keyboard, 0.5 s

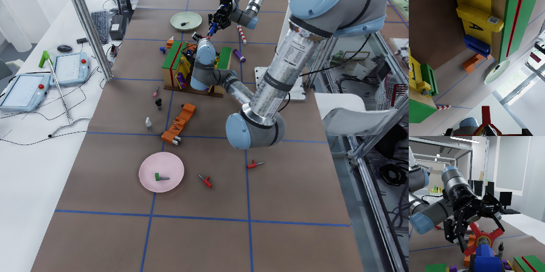R 44 753 1220, -44 15 -89, -90 -4 44, 26. L -1 772 1136, -2 42 91, -76 -59 26, 83. Camera 1026, 0 82 58, 100 0 0

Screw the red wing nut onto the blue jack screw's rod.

R> a2 f1 s4 x26 L> x40
